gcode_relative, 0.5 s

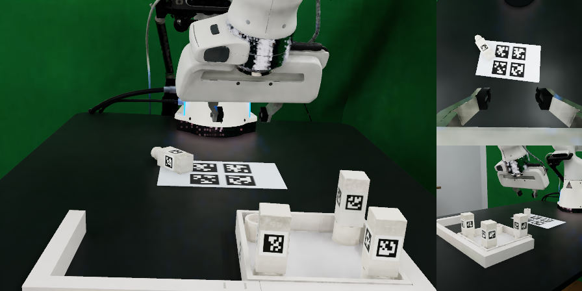R 379 -1 129, -48 -4 -87, -9 100 0, 58. Camera 1087 -109 289, -95 10 -28, 9 99 5

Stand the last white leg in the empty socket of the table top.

G91 G1 X-46.4 Y-32.8 Z-21.5 A-1.0 B7.2 C14.6 S58.7
